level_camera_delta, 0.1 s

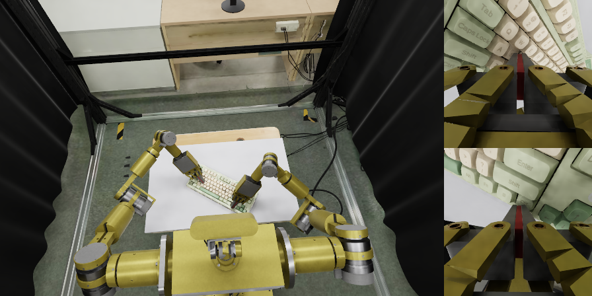R 29 1266 416, -46 82 -33, 89 42 -21, 0. L -137 1265 556, 50 82 -28, 86 -43 27, 0. Camera 1312, -2 86 51, 100 2 0

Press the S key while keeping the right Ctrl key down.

L501485499500500500500
